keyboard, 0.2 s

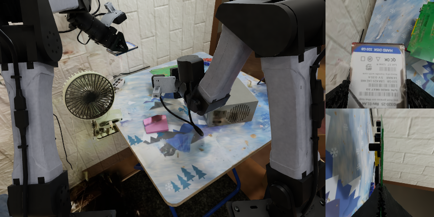R 33 364 614, -20 23 95, -6 -97 23, 2. L -169 283 694, 47 74 49, 71 0 -70, 67. Camera 461, -2 64 76, 100 4 0

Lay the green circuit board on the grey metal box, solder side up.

R> r1 x2 L> x11
